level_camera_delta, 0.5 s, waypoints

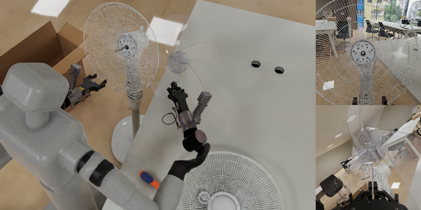R 66 1204 938, -28 -17 94, 76 56 33, 2. L -274 1357 1089, 58 27 77, 81 -4 -59, 55. Camera 1505, 0 82 57, 100 0 0

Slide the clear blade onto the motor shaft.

R388583604482484484498 L500500500500500500499
